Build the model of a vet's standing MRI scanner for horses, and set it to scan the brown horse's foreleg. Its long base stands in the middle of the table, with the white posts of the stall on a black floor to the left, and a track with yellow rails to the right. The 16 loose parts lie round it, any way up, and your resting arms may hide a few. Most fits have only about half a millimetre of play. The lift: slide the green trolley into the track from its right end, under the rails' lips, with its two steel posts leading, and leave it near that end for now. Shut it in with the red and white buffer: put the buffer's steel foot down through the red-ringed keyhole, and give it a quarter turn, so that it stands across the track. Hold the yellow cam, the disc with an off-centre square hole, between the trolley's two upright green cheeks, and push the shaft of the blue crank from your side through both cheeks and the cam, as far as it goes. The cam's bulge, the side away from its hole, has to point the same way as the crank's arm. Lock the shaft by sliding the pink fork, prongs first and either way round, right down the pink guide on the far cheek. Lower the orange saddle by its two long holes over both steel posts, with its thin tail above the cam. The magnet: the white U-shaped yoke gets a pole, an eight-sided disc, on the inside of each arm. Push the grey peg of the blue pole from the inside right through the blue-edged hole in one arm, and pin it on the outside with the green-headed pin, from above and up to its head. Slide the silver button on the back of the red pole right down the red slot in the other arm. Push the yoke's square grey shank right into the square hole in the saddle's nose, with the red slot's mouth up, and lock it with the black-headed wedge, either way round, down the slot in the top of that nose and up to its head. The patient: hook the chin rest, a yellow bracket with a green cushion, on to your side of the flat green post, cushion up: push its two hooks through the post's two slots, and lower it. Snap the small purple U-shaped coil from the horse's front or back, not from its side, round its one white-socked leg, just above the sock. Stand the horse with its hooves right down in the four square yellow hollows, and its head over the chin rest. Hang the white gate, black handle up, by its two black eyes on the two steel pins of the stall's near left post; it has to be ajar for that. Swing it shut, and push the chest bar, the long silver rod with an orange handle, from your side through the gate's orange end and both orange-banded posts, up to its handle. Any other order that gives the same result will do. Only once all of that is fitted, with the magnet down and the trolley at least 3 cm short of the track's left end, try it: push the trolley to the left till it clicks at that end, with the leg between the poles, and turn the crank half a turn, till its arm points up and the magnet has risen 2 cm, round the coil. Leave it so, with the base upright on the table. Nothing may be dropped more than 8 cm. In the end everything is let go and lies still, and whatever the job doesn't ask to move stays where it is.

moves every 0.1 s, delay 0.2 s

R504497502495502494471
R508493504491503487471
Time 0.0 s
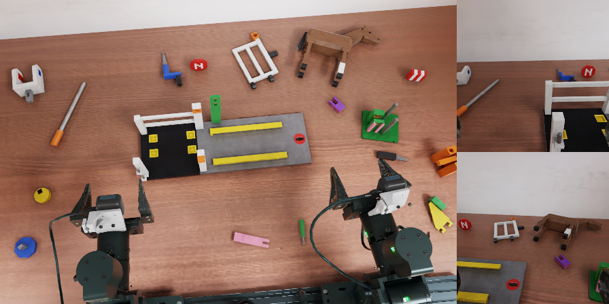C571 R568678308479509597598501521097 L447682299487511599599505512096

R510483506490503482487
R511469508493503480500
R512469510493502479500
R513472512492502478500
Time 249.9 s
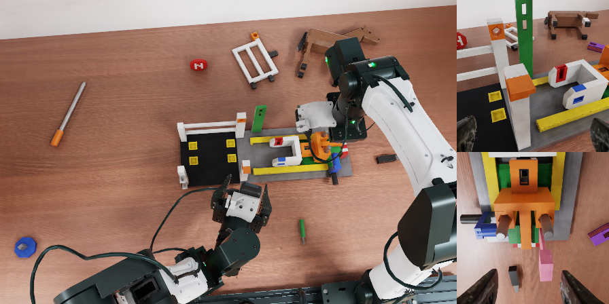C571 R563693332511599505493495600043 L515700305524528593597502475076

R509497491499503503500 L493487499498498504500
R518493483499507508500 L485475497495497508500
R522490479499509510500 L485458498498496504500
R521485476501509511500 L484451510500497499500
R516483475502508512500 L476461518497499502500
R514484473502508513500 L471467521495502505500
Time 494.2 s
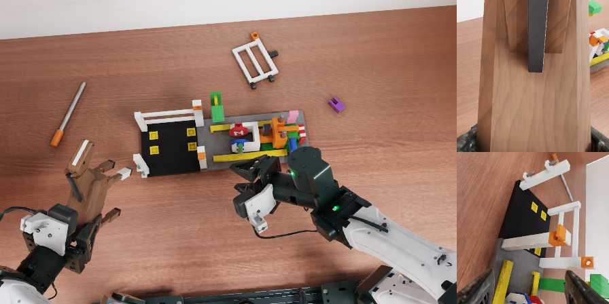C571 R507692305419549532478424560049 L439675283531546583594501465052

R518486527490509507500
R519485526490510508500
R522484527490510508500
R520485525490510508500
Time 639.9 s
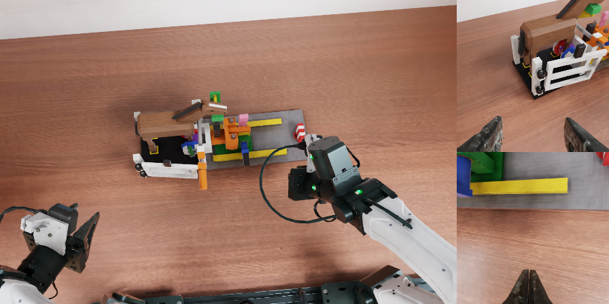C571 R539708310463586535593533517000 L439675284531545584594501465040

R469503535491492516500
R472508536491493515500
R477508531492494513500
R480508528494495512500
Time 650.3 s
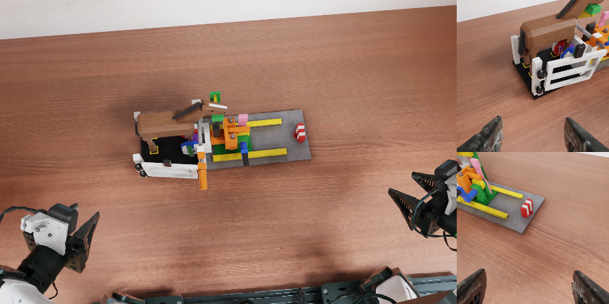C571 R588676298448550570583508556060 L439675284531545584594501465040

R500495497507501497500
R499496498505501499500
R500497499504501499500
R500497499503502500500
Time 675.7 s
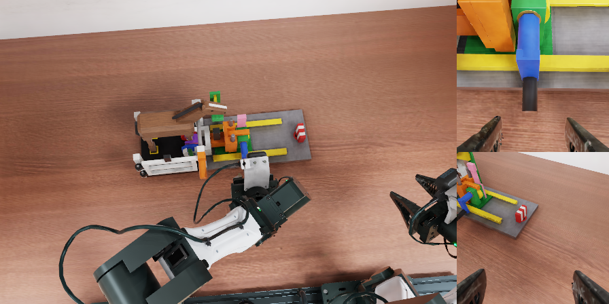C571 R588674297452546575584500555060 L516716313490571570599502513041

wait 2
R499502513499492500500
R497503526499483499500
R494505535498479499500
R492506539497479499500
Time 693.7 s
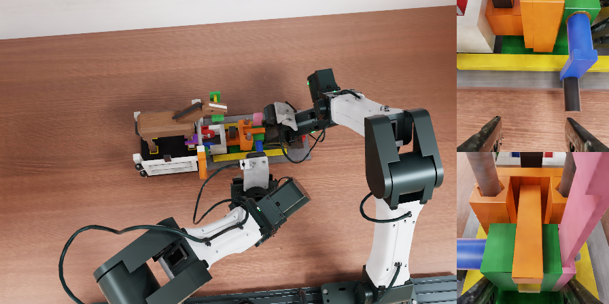C571 R523720339416553490488500599042 L516716313489571570599502513041

R505502503
R502502503
R500502502
R499501502
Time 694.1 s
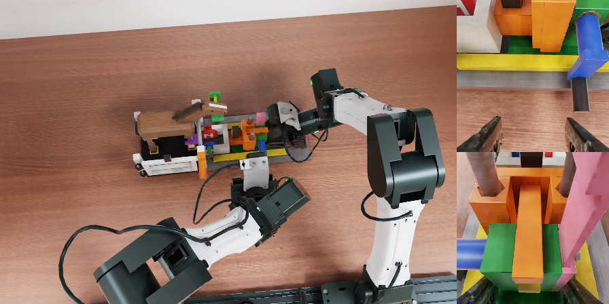C571 R524720339416553490488500599042 L516716313489571570599502513041

R498501501500500499500
R498501501
R499501501
hold
R498501501
R498501501
R499501501
hold
R499501501
R499501501
R499501501
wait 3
R496500501500499500500
R493499500
R490499500
R486499499
R482499498
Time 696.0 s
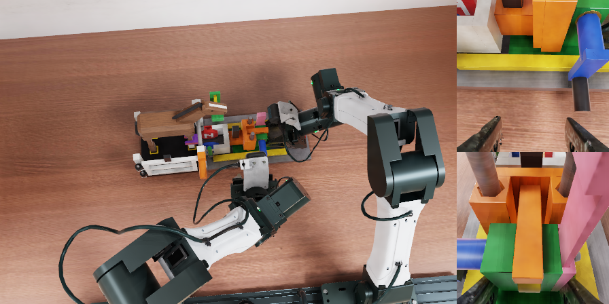C571 R524720339416553489488501599042 L516716313489571570599502513041

R478499498
R476499496
R475499494
R476499492499498501500
R477499491
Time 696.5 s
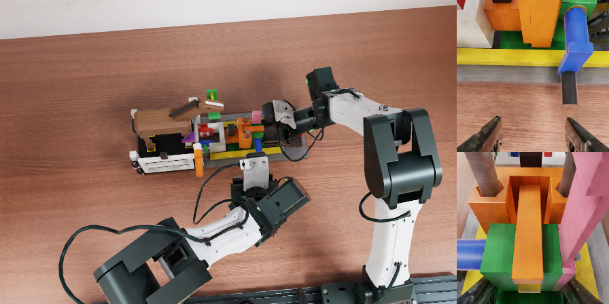C571 R521720340416554491489500599042 L516716313489571570599502513041

R480498490499498502500
R482498490499498502500
R483497490499498503500
R482496489499497503500
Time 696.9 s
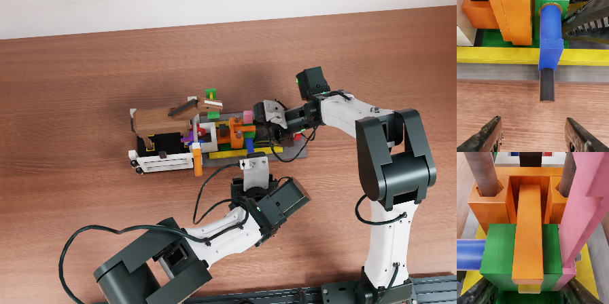C571 R516720340416554490489500599042 L516716313489571570599502513041

R483496489499497503500
R483495488499496503500
R485495488499496504500
R486494488499496504500
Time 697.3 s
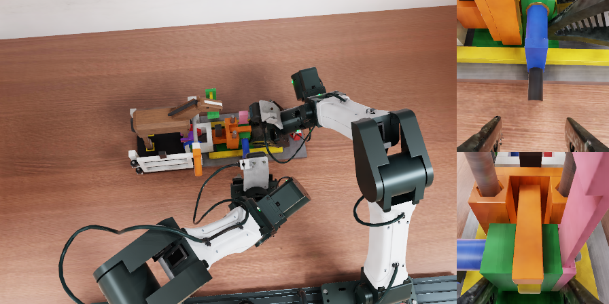C571 R514720340416554490489501599042 L516716313489571570599502513041

R487494488499496504500
R487494488499496504500
R489496489499497503500
R491498491499498502500
R492498491499498502500
R494499491
R496500492499499500500
R496500492
R496500492
R496500492
R496500492
R496500492
R496500492
R496500492
R496500492
R496500492
R496500492
R496500492
R496500492
R496500492
R499501492498499500500
R502501491496499500500
R502501488496499500500
R502501486496499500500
R502501486496499500500
R503501485496499500500
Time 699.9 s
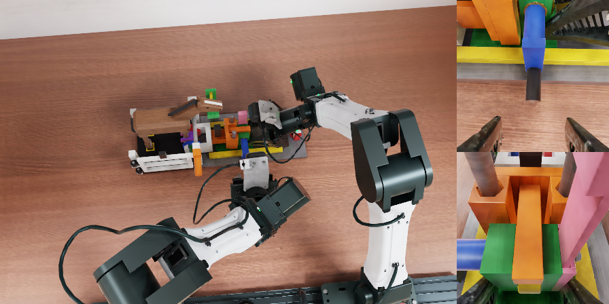C571 R514720340416554490489501599042 L516716313489571570599502513041

R503501483496499500500
R504501482496499500500
R505501481496499500500
R504501481496499500500
R504501480495499501500
R504501480495499501500
R503501480495498501500
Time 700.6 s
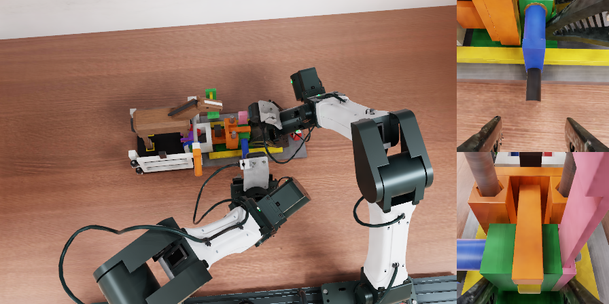C571 R514720340416554491489500599042 L516716313489571570599502513041

R503501480495498501500
R503501480495498501500
R503501480496498501500
R502501482496498501500
R501501483495498501500
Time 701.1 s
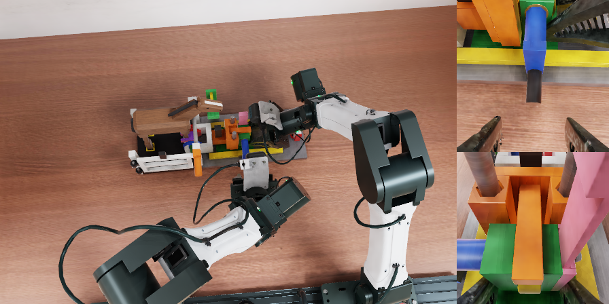C571 R514720339417555491489500599042 L516716313489571570599502513041

R501501483496498501500
R501500484496498502500
R502501484495498502500
R502501484496498502500
R501501484496498502500
R501501483496498502500
R501501483495498502500
R501501484495498501500
R501501484495498502500
R501501484496498502500
R502502484494499500500
R503503484493499499500
R504503481492499499500
R504504478491499499500
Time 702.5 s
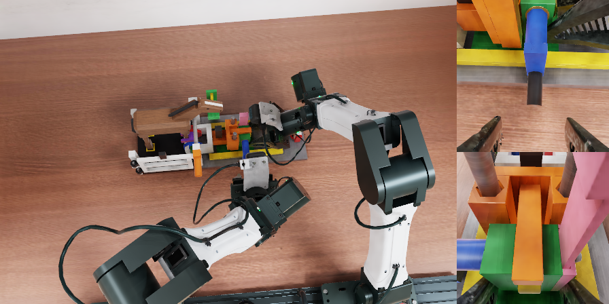C571 R514720339417555491489500599042 L516716313489571570599502513041

R504504475490499500500
R504504475490499500500
R505504474490499501500
R505505473490499501500
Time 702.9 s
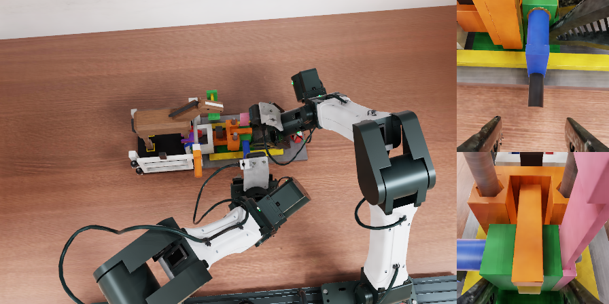C571 R515720338418556490489501599042 L516716313489571570599502513041

R505504472490499501500
R505504472491499501500
R504504474491498502500
R503504475491498502500
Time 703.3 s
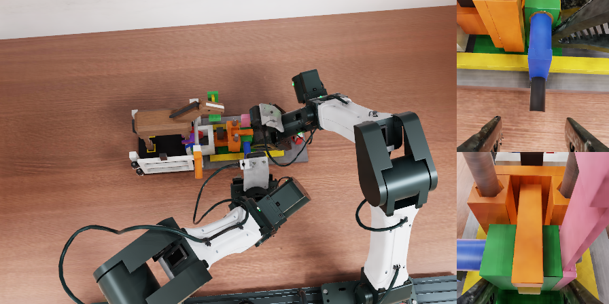C571 R516720337418557491489501599042 L516716313489571570599502513041

R502504476490498502500
R502504476490498502500
R502505476490499502500
R502505476490499503500
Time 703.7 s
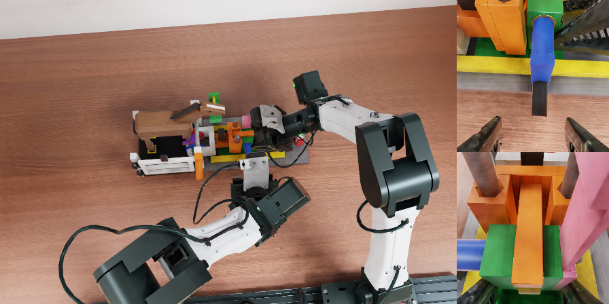C571 R516720337419557491489501599042 L516716313489571570599502513041

R502505476490499503500
R502504477491499503500
R502503478491499503500
R502504477491499503500
R501503477491499503500
R501503477490499503500
R501503478490499503500
R501504478490499503500
R501504477490499503500
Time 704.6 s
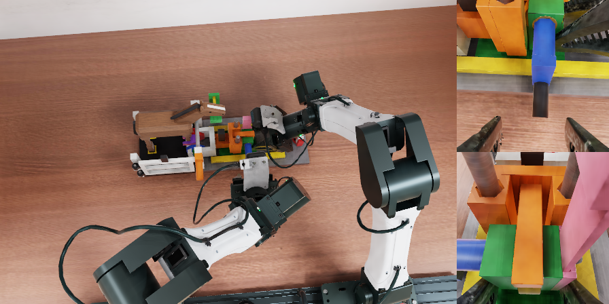C571 R516720336419557491489501599042 L516716313489571570599502513041

R502505476490499503500
R502505477490499503500
R501504477490499503500
R500500500500500500500
hold
R500501498
R500500498
R500500498499500500515
R500500498499500500515
R498498498500499503509
R497495498501498504500
R497496497500498504500
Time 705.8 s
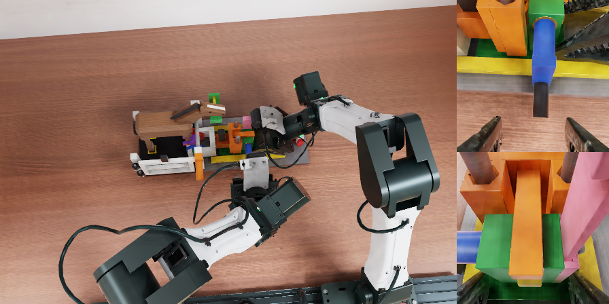C571 R517722336421560491491503600055 L516716313489571570599502513041

R497496497500498504500
R497496497500498504500
R497496497500498504500
R497497498500499503500
R498498499
R506494501
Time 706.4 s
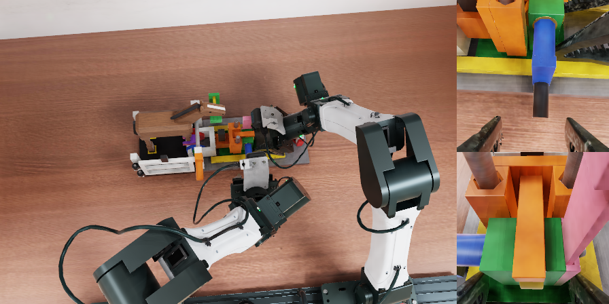C571 R517721336420559490490503599056 L516716313489571570599502513041

R513489504
R518485507
R521482508503501501500
R514483508504500501500
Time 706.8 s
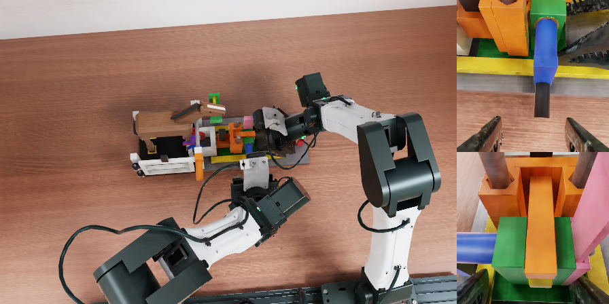C571 R518721335419558488489505599056 L516716313489571570599502513041

R506484510507500501500
R500484511508499501500
R499485510507500500500
R499485510506500500500
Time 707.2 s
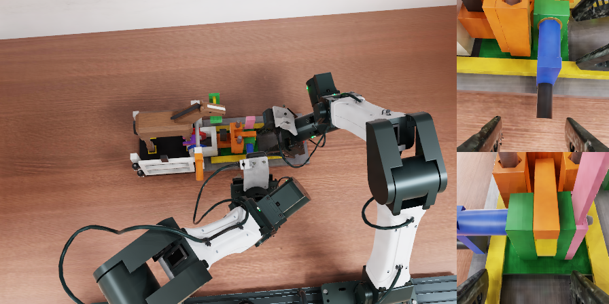C571 R523720334419557487490508599057 L516716313489571570599502513041

R499485510506500500500
R499485510506500500500
R499486510506500500500
R500490507504500500500
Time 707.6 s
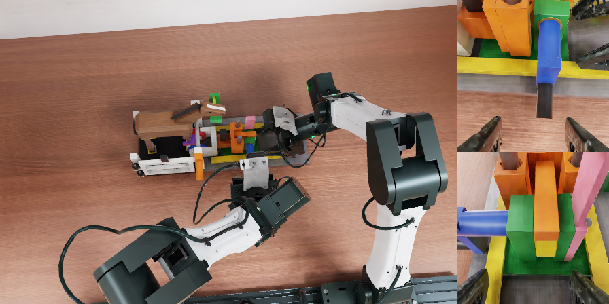C571 R523719335419557488490507599057 L516716313489571570599502513041

R500497503
R501501501
R501502500
R501502500
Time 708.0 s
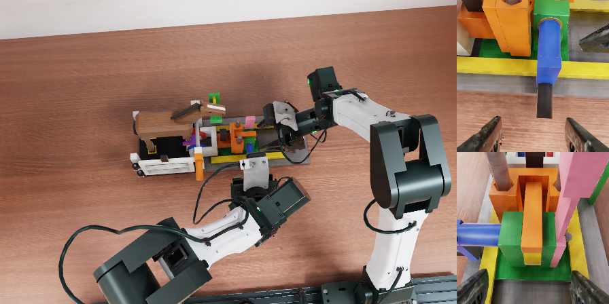C571 R523716337418557490490502599057 L516716313489571570599502513041

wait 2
R501501500500500500460 L501500494
R500501500500500500460 L501499489
R499504498501501497465 L501498485
R498506495502502494483 L500497483
R498506494502502495500 L498496488
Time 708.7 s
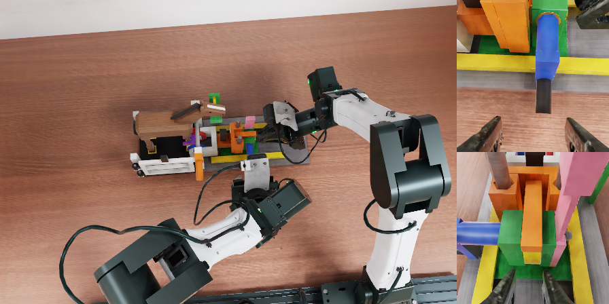C571 R523716337419557490489502599010 L516717311490572569599503512041

R499508490500502493500 L497497493
R498511488500502492500 L496498497
R497512487501503490500 L496499497
R498512487501504489500 L496499497
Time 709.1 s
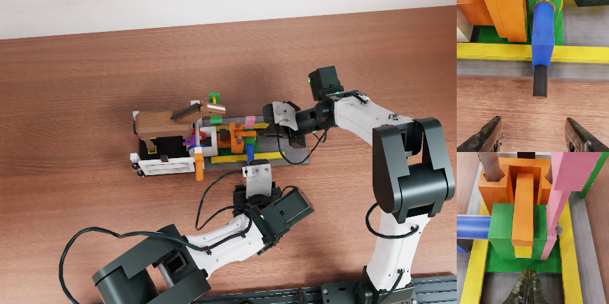C571 R523717338421562496492496600000 L517716309490572569599502512041

R499513487501504489500 L496499497
R500514487501504489500 L498498497
R501515487501504489500 L499499498
R500514487501505489500
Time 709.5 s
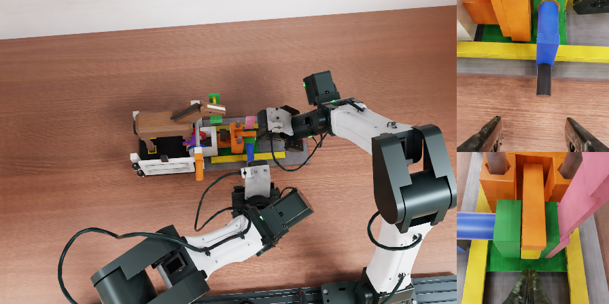C571 R523719337428570502494490599000 L516716308489571569599502513041

R500512489500504492500
R500510490498503495500
R501508491498502497500
R500507490497501498500
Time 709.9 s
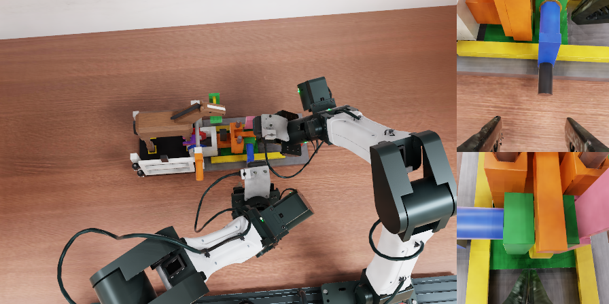C571 R523720336434575507495487599000 L516716308489571570599502513041

R499506490
R498505491
R498504492
R498502495
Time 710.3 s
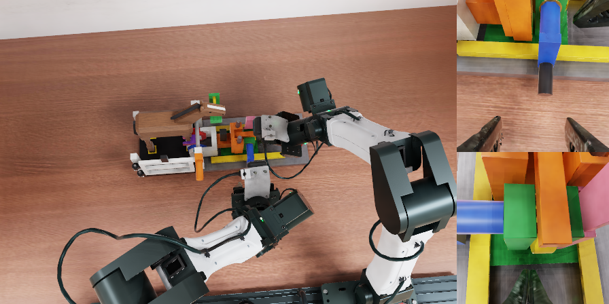C571 R524721335435576507496488599000 L516716308489571570599502513041

R499501497
hold
hold
hold
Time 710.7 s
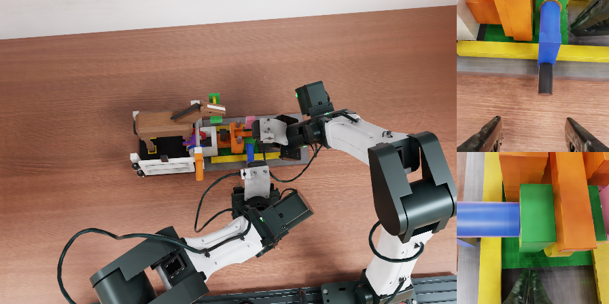C571 R523722333436577506496490599000 L516716308489571570599502513041

hold
R493499500501499501500
R485497499501498502500
R485496498501498503500
R489496498500498503500
R490497499500499503500
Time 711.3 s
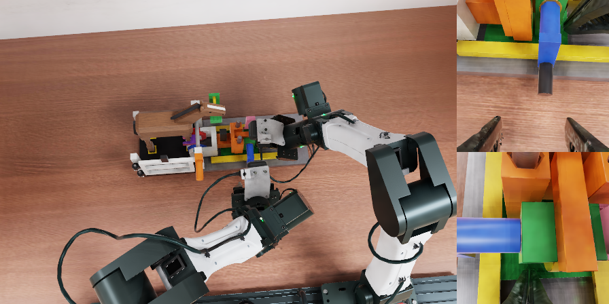C571 R521722333435576506495488599000 L516716308489571570599502513041

R487497498500499503500
R484497497499499503500
R484497496499499502500
R484497497
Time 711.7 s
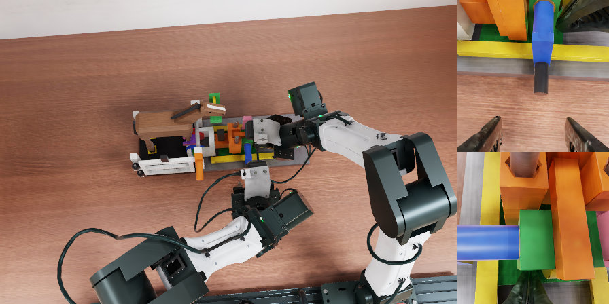C571 R519721333435575507495487599000 L516716308489571570599502513041

R482497496499498503500
R481496496499497503500
R481496496499497504500
R484496497499497504500
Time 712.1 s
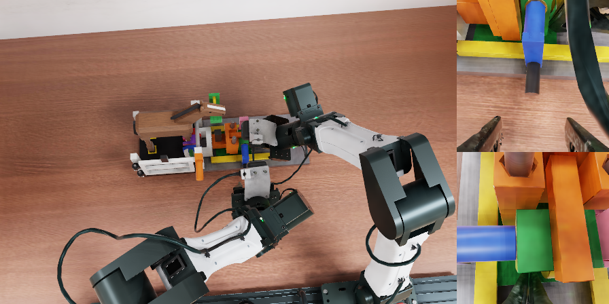C571 R517722333436576508497487599000 L516716308489571570599502513041

R486496497499497504500
R489496498499497504500
R489496498499497504500
R491497498499497503500
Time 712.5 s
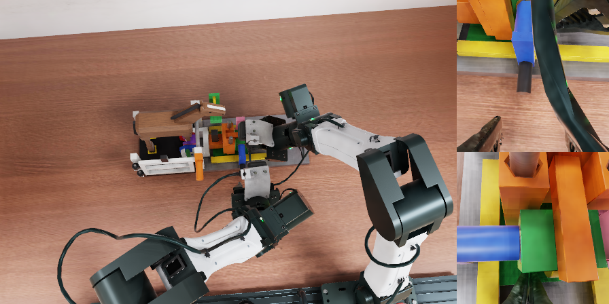C571 R516722333436576508497487599000 L516716308489571570599502513041

R493499499499498502500
R496500499498499501500
R498502500
R498501500
R498501500
R498501500
R498501500
R498501500
R498501501
R498501501
R498501501
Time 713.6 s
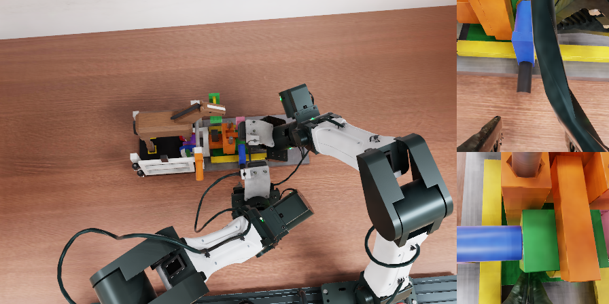C571 R516722333436577507497488599000 L516716308489571570599502513041

R498501501
R498501501
R498500500
R498500500
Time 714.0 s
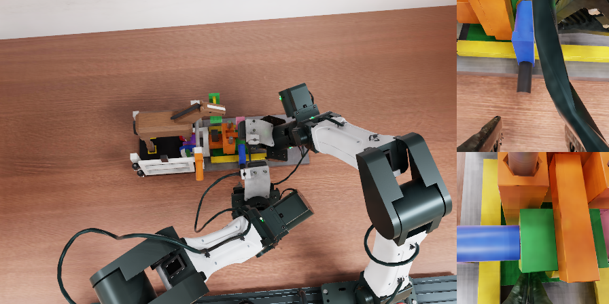C571 R516722333436577507497489599000 L516716308489571570599502513041

R498500500
R508491499500500500500
R517482498
R528474499500502500500
R538466504503505500500
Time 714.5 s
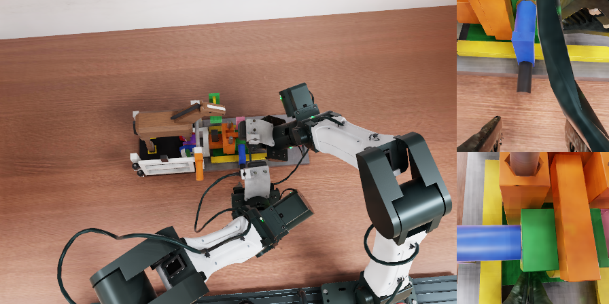C571 R516722332436576504496491600000 L516716308489571570599502513041

R533470509506505500500
R536475506505506500540
R541481500502508499540
R549480499501510499522
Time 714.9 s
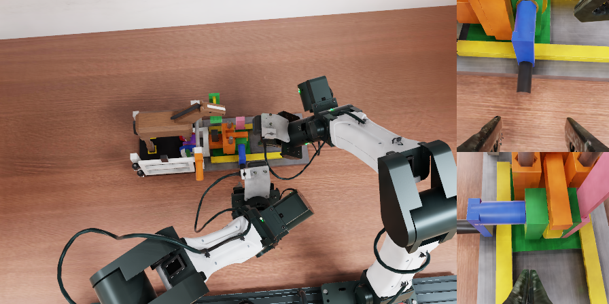C571 R523714332433574504498493600009 L516716308489571570599502513041

R538486497501508498500
R538489492500508499500 L497500504496501500490
R542490487498509499500 L495500508493501500490
R549486485498511499500 L494500511490502500495
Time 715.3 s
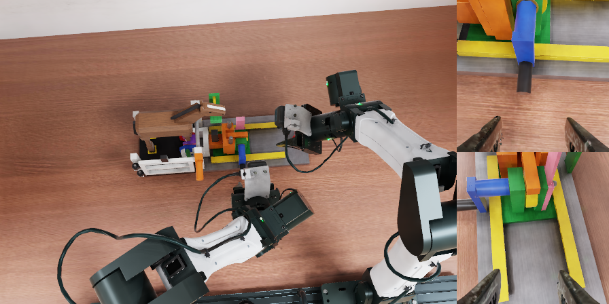C571 R533708334432572510506492599039 L516716308489571569599502513038

R537489489500508499500 L498497512493501499500
R534489486501508499500 L503493513494502496500
R538490481499509500500 L504491514493503496500
R545487478498511500500 L502490517491503496500
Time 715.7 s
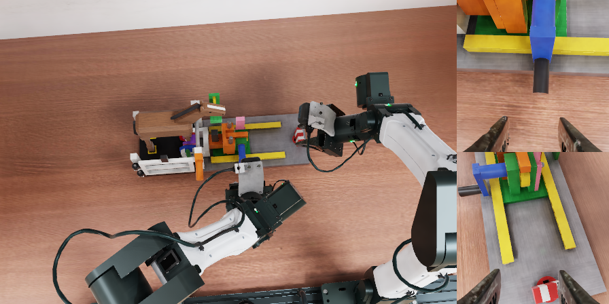C571 R544703333431570515515494599039 L513718308488577563599505513032

R534491484500508499500 L505490514494503496500
R531491481501508499500 L508491510497503496500
R533491475499510501500 L507492507499503497500
R540487472499513501500 L506492508500502497500
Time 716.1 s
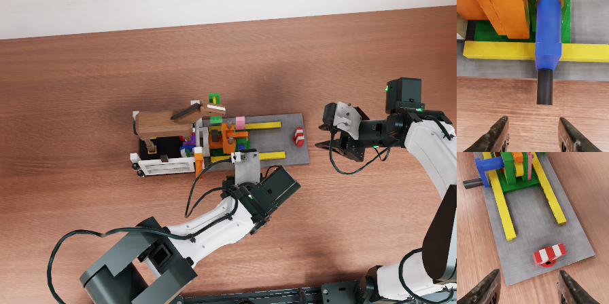C571 R555698331430568521524495597039 L511717310490582556599504511032

R530491479500509500500 L505491509
R526492477500509500500 L505492509
R528492471499511502500 L504493507
R534488467499515502500 L503495504
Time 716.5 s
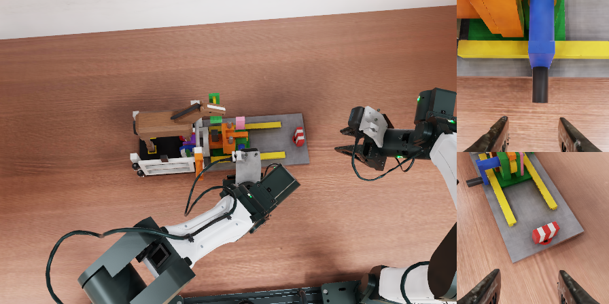C571 R564693326430565529535496594039 L512717311492583555600503509032

R533486465501516503500 L501498502
R529486464502516503500 L501499502
R523490466501514503500
R520489465502515503500
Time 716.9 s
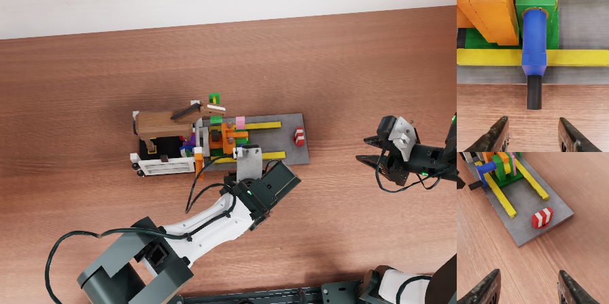C571 R575687319431561540549499587039 L513715312494583556600502509032

R518490464502516504500
R513494470502514502500
R509496474503513501500
R506498474502512502500
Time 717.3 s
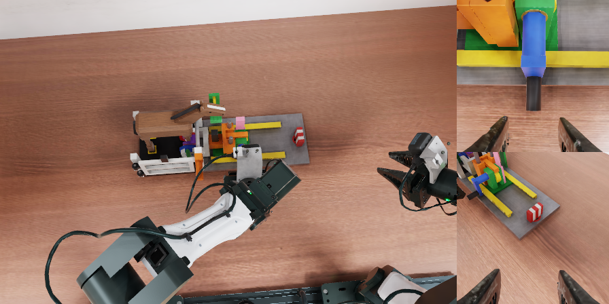C571 R583680310436555554564500577039 L513715312494583556600502509032

R505499474501512503500
R504502479500510502500
R502504482500509501500
R500505483500508501500
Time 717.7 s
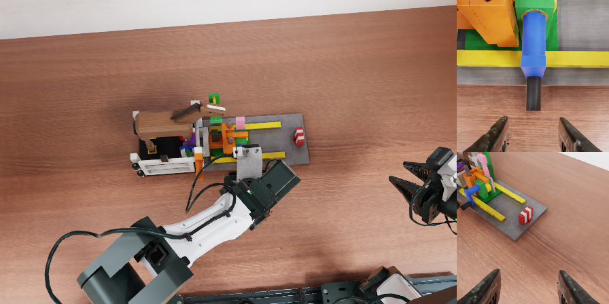C571 R586676304442549565574499567039 L513715312494583556600502509032

R499505483499508501500
R499506484499508501500
R498506485498507501500
R498506485498507502500
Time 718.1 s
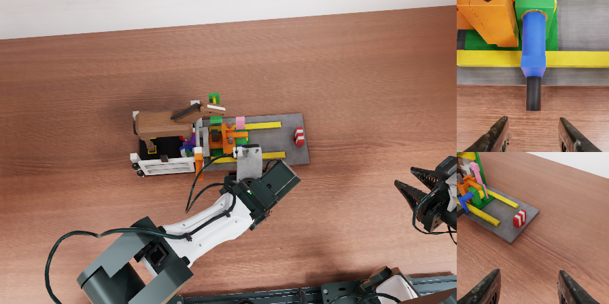C571 R588673301447546571579498561039 L513715312494583556600502509032

R498508486498506501500
R497510489498504500500
R496511491497502500500
R496512492496502501500
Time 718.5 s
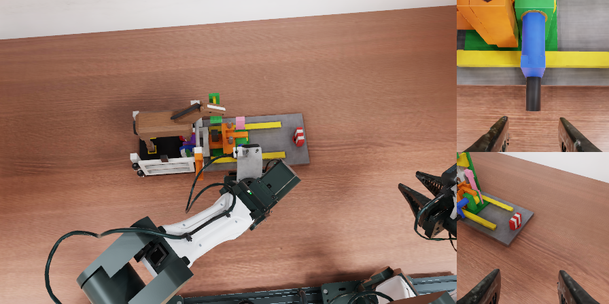C571 R589672299451543575583498556039 L513715312494583556600502509032

R496512492495502501500
R496512492495502501500
R497510493496502500500
R499508495496501500500
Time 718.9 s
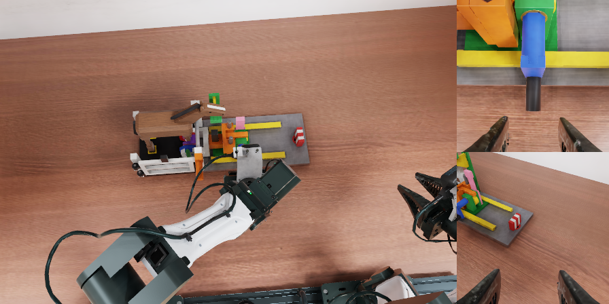C571 R588672298451543576583498555039 L513715312494583556600502509032

R499506496497500500500
R500504498
R500503499
hold
